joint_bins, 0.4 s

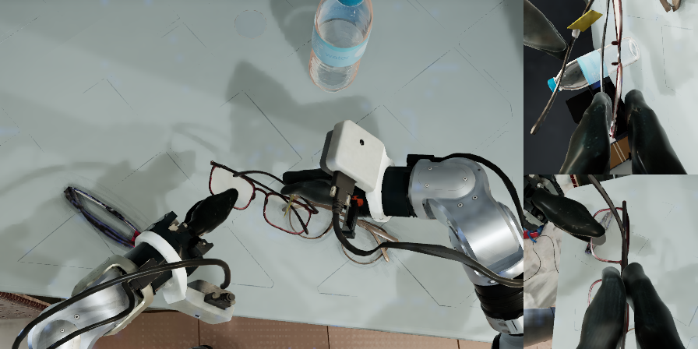R joints -51 -32 22 8 29 50 54, 350 -2 157, 26 87 -42, 93 -34 -14, 0. L joints -24 41 -13 0 56 -39 -22, 344 68 136, 61 -70 -36, 3 47 -88, 8. Camera 158 48 847, 29 -3 -96, -9 -100 0

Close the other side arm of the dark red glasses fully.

128 128 128 129 127 127 129 0 128 128 128 128 128 128 128 0
